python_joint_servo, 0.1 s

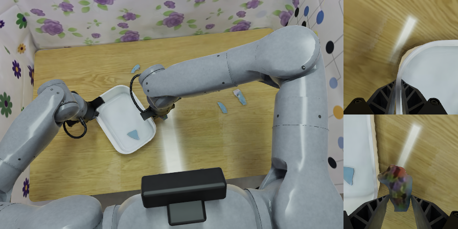R joints 5 -76 -31 -101 163 25 -56, 315 20 101, 0 0 -100, 43 -90 0, 29. L joints 66 -25 -43 -106 -146 27 69, 340 262 58, 7 -11 -99, 47 -87 13, 5. Camera 70 16 960, 27 -3 -96, -12 -99 0
right.servo_j([0.094, -1.326, -0.547, -1.766, 2.853, 0.444, -0.981])
right.gripper.move(0.029)
left.servo_j([1.145, -0.430, -0.750, -1.845, -2.549, 0.480, 1.202])
left.gripper.move(0.005)

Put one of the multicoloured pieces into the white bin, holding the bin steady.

right.servo_j([0.090, -1.409, -0.490, -1.714, 2.943, 0.404, -1.040])
right.gripper.move(0.022)
left.gripper.move(0.000)
